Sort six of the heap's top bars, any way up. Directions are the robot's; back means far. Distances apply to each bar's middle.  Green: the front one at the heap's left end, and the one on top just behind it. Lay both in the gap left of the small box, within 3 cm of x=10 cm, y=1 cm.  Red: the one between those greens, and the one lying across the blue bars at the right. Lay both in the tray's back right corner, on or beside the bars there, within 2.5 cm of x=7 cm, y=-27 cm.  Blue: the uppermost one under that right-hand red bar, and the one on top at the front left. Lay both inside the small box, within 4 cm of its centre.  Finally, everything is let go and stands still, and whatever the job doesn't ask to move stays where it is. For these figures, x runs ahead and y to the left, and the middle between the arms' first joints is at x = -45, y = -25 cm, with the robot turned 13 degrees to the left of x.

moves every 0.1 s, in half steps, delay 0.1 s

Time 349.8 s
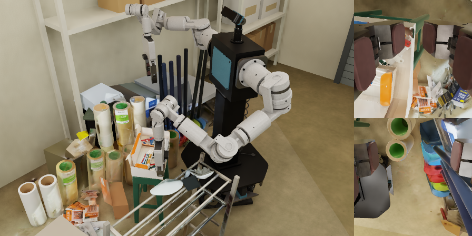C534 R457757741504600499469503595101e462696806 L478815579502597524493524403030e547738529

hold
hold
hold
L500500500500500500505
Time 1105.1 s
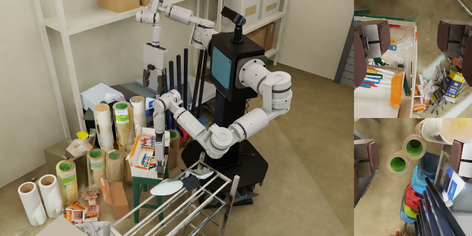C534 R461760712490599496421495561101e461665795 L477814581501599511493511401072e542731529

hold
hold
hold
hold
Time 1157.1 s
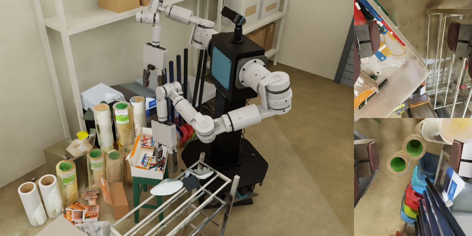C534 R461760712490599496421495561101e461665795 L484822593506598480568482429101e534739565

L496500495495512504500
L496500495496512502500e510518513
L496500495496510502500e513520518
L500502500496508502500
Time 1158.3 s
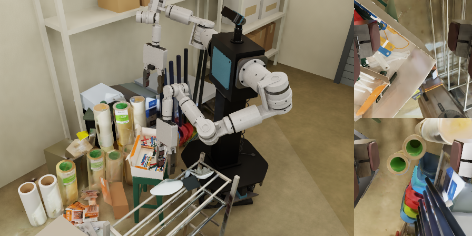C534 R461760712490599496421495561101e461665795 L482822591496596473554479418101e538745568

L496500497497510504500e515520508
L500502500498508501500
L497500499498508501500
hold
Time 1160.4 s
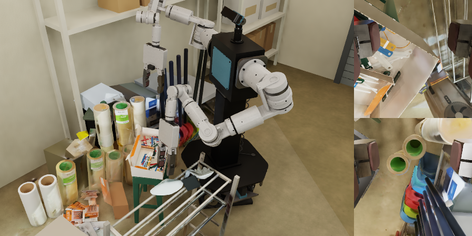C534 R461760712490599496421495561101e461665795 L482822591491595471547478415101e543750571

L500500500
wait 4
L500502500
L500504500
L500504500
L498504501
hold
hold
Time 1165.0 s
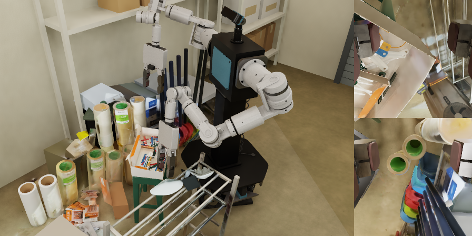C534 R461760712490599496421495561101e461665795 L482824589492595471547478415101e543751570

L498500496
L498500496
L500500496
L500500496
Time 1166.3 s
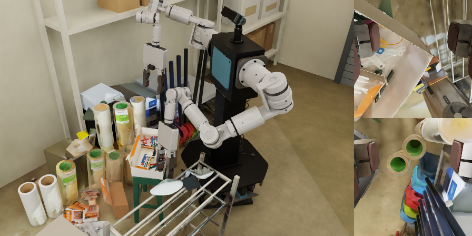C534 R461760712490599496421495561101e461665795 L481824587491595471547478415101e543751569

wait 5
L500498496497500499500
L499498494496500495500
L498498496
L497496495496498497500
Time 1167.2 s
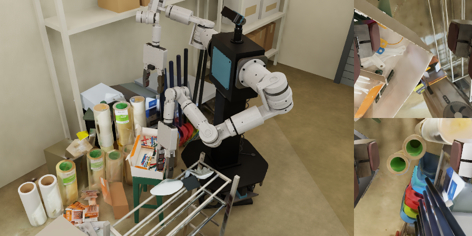C534 R461760712490599496421495561101e461665795 L481824587493595470547476415101e543750570

L497496495495500498500
L497498495
L497498495496500497500
L497498495
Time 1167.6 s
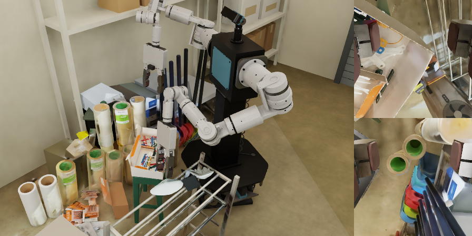C534 R461760712490599496421495561101e461665795 L480824587494594468545473415101e541749572

L497498495496498497500
L499498494
L498496496496498500500
L498498496
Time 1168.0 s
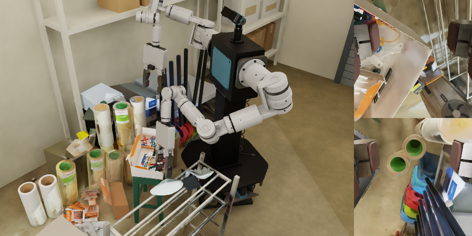C534 R461760712490599496421495561101e461665795 L480823586496594465545471416101e540747573

L498498496496500497500
L499498494
L497496495496498497500
L500498496e500498518
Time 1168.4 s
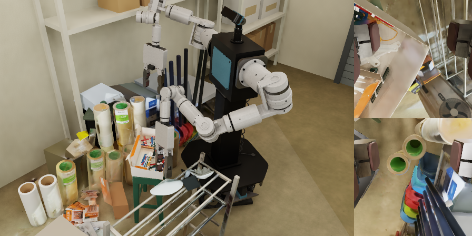C534 R461760712490599496421495561101e461665795 L480823585497593463545469417101e539746575

L499496487492498497500e499496521
L499498494495500498500
hold
hold
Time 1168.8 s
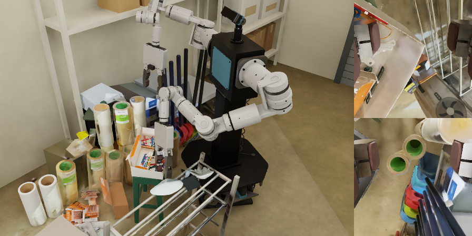C534 R461760712490599496421495561101e461665795 L480823583499592461546465418101e539745577

L499502498
L499504498
L500500500
L500500500
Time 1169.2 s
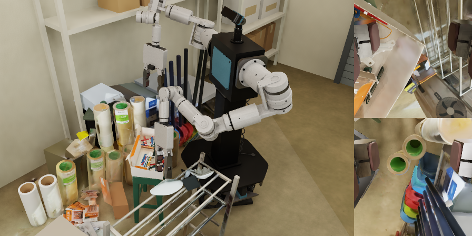C534 R461760712490599496421495561101e461665795 L480823583499592460545465418102e539745577

hold
hold
hold
hold
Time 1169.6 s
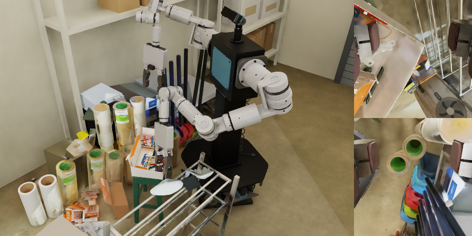C534 R461760712490599496421495561101e461665795 L480823583499592460545465418100e539745577

hold
hold
hold
hold
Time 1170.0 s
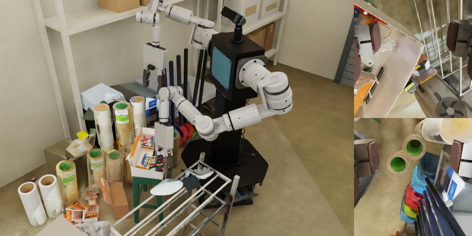C534 R461760712490599496421495561101e461665795 L480823583499592460545465418100e539745577

hold
hold
hold
hold
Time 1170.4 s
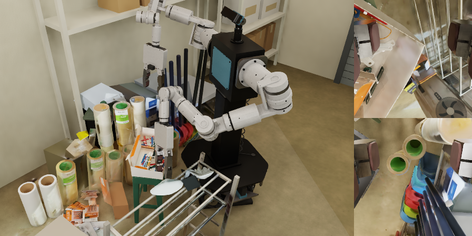C534 R461760712490599496421495561101e461665795 L480823583499592460545465418102e539745577

hold
hold
hold
hold
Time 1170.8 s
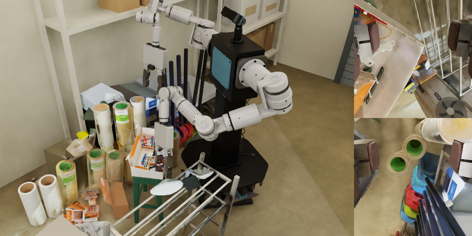C534 R461760712490599496421495561101e461665795 L480823583499592460545465418100e539745577

hold
hold
hold
hold
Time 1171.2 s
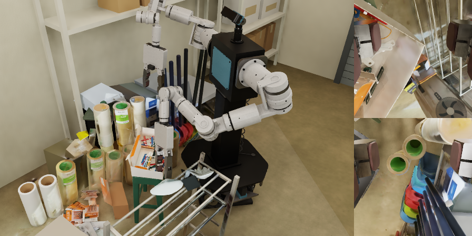C534 R461760712490599496421495561101e461665795 L480823583499592460545465418100e539745577

hold
hold
hold
hold
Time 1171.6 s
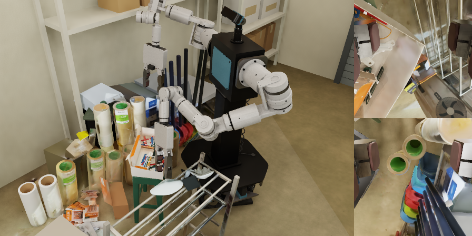C534 R461760712490599496421495561101e461665795 L480823583499592460545465418102e539745577

hold
hold
hold
hold
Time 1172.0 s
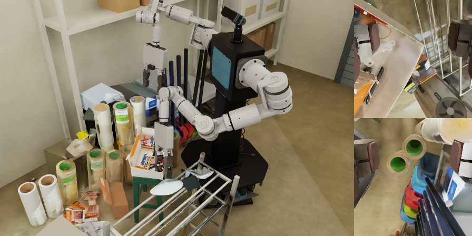C534 R461760712490599496421495561101e461665795 L480823583499592460545465418100e539745577

hold
hold
hold
hold
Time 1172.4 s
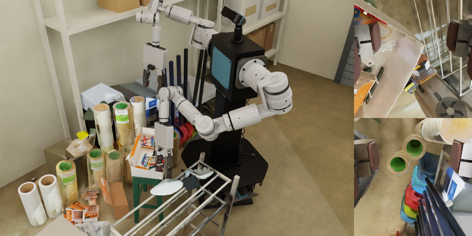C534 R461760712490599496421495561101e461665795 L480823583499592460545465418100e539745577

hold
hold
hold
hold
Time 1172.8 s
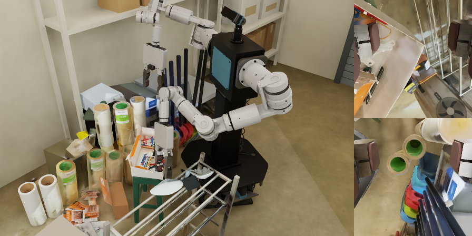C534 R461760712490599496421495561101e461665795 L480823583499592460545465418102e539745577

hold
hold
hold
hold
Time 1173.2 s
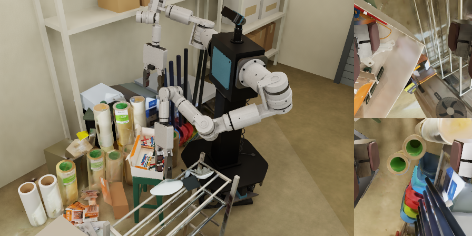C534 R461760712490599496421495561101e461665795 L480823583499592460545465418100e539745577

hold
hold
hold
hold
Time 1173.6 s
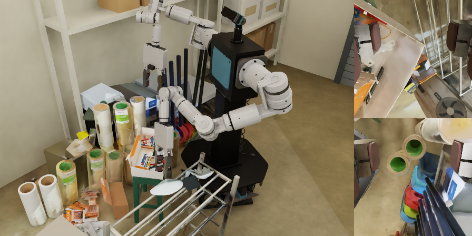C534 R461760712490599496421495561101e461665795 L480823583499592460545465418100e539745577

hold
hold
hold
hold
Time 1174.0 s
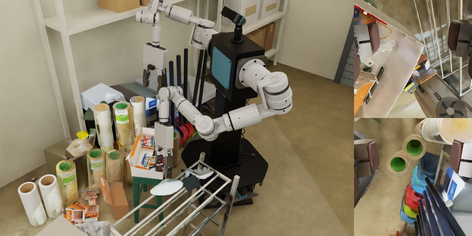C534 R461760712490599496421495561101e461665795 L480823583499592460545465418102e539745577

hold
hold
hold
hold
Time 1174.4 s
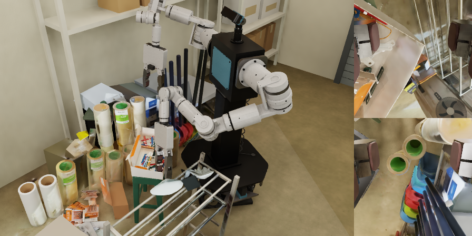C534 R461760712490599496421495561101e461665795 L480823583499592460545465418100e539745577

hold
hold
hold
hold
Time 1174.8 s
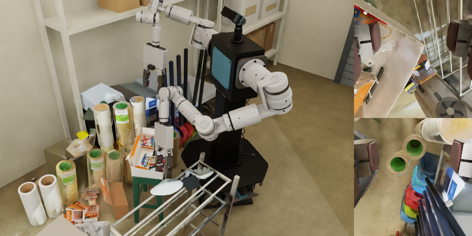C534 R461760712490599496421495561101e461665795 L480823583499592460545465418100e539745577

hold
hold
hold
hold
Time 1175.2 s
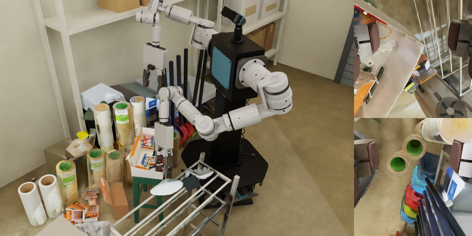C534 R461760712490599496421495561101e461665795 L480823583499592460545465418102e539745577

hold
hold
hold
hold
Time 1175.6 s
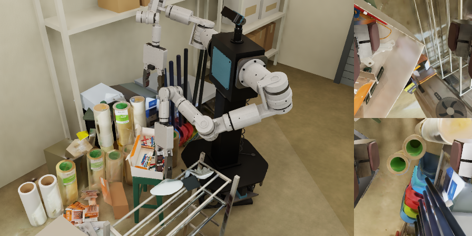C534 R461760712490599496421495561101e461665795 L480823583499592460545465418100e539745577

hold
hold
hold
hold
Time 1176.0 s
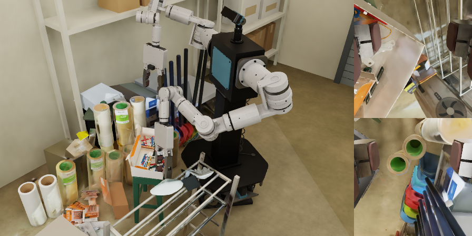C534 R461760712490599496421495561101e461665795 L480823583499592460545465418100e539745577

hold
hold
hold
hold
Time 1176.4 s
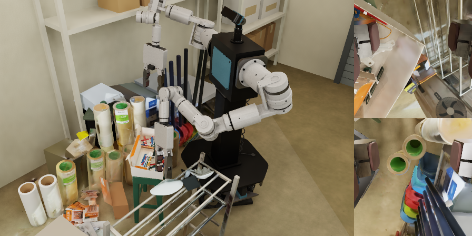C534 R461760712490599496421495561101e461665795 L480823583499592460545465418102e539745577

hold
hold
hold
hold
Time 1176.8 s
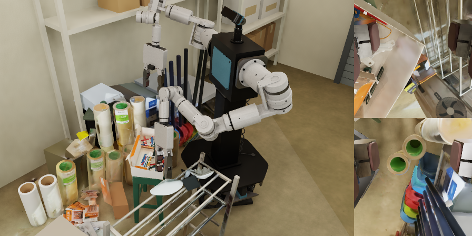C534 R461760712490599496421495561101e461665795 L480823583499592460545465418100e539745577

hold
hold
hold
hold
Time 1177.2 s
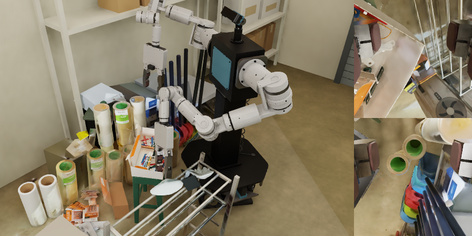C534 R461760712490599496421495561101e461665795 L480823583499592460545465418100e538745577

L499464503502498499500
L500426504504494500500
L496426511509484500500
L497442517514474498500
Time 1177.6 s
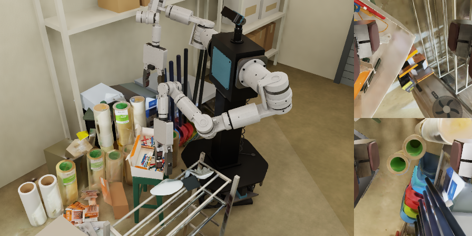C534 R461760712490599496421495561101e461665795 L480814583501593462548467419101e536741577

L498470523514470496500
L498490528511470495500
L499500521507480497500e484470503
L498498519505482497500e486474498
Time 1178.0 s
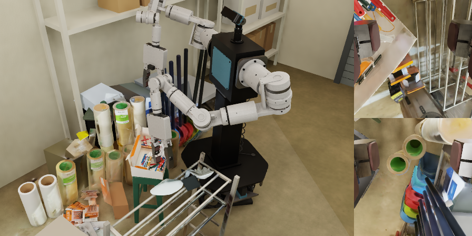C534 R461760712490599496421495561101e461665795 L480809588511595472563471428100e532733581

L500498524505480497500
L500498524505478497500
L502500528505480497500
L502500528506480499500e489478501
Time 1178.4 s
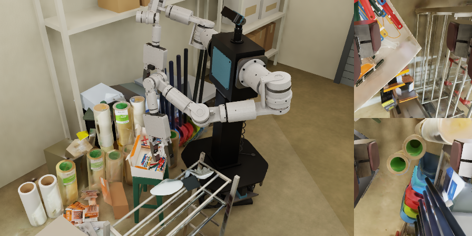C534 R461760712490599496421495561101e461665795 L480809592516596478573473437100e529728582

L502500528506480499500e489478496
L500498518504488498500
L500500518504488498500
L501502526504484498500
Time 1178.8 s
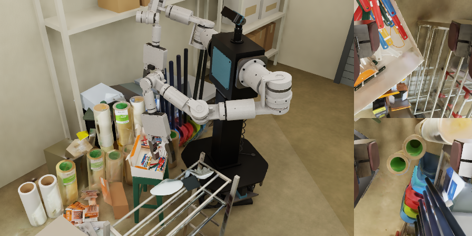C534 R461760712490599496421495561101e461665795 L481809598520597484580474445102e528725583

L504502527504482498500
L505500529504484498500e493486494
L502500528504484500500e493488490
L499500521503484501500
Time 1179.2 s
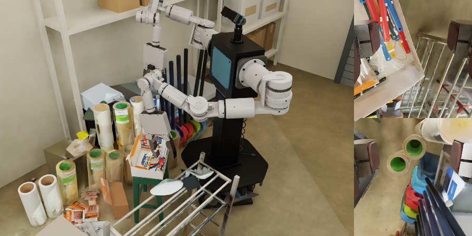C534 R461760712490599496421495561101e461665795 L482809604523597489586475455100e527722585

L504502527504486498500
L503502530504486498500
L502502523502488499500
L502502523502488499500e497496493
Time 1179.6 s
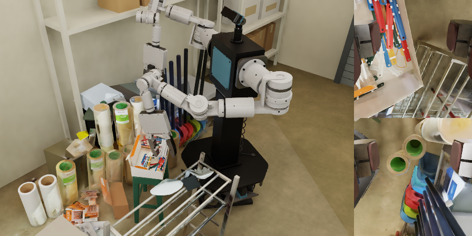C534 R461760712490599496421495561101e461665795 L482809609524597494590475464100e527721586

L503502525503488501500e497496488
L500502520503488501500
L503504521502488499500
L503502521502490499500
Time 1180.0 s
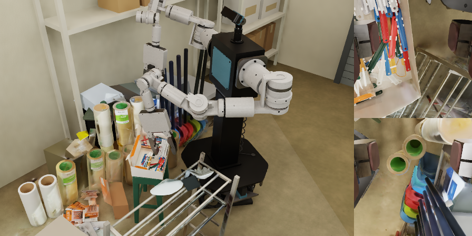C534 R461760712490599496421495561101e461665795 L482810614524597498593476472101e526720585

L503502521502492499500
L501502513
L501502511500494500500e497498488
L501502513501492502500e496498486
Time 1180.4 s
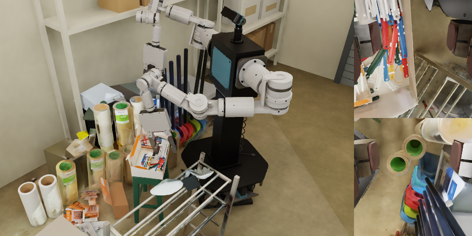C534 R461760712490599496421495561101e461665795 L483810618525597500594476477100e526720587

L501500511501494502500
L501502513
L501502511502496499500
L502502508502494499500
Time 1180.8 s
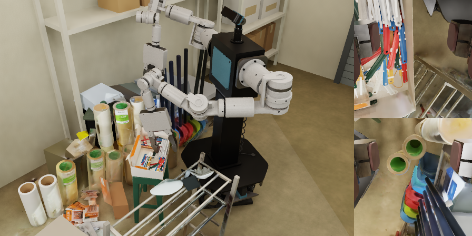C534 R461760712490599496421495561101e461665795 L483811620524597502595476480101e526721585

L502502508
L502502508500496500500
L502502508
L502502508e497494493
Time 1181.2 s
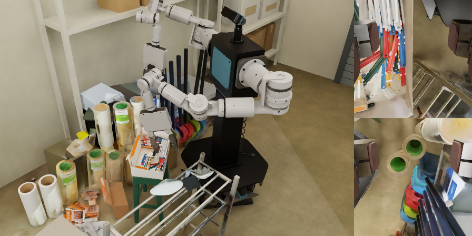C534 R461760712490599496421495561101e461665795 L483811622525597503596476483101e526721586

L501500506500498500500e496494491
L499500503
L499500503500496500500
L500500504
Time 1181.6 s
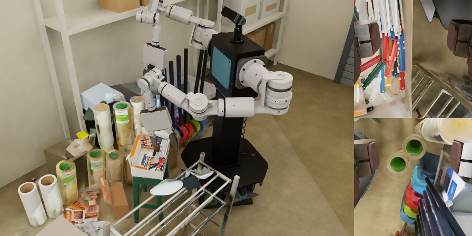C534 R461760712490599496421495561101e461665795 L484811624525597504596476484100e526720585

L501502506
L501502506500498500500
L502500504
L502500504500496500500
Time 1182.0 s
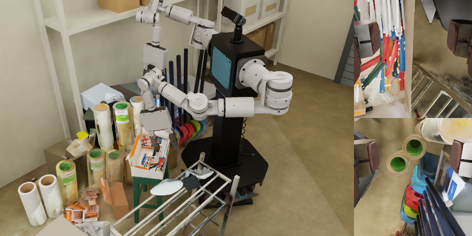C534 R461760712490599496421495561101e461665795 L484811624525597504596476486101e526720585

L500500504
L500502504
L501502506502498499500
L502500504
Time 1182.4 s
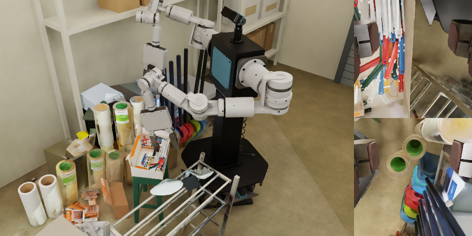C534 R461760712490599496421495561101e461665795 L484811625525597505596476488101e526720586

hold
hold
hold
hold
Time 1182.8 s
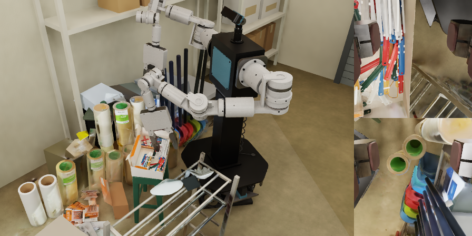C534 R461760712490599496421495561101e461665795 L484811626525597505596476488100e526720586

hold
hold
hold
hold
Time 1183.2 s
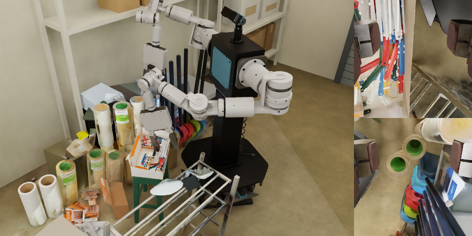C534 R461760712490599496421495561101e461665795 L484811626525597505596476488101e526720586

hold
hold
hold
hold
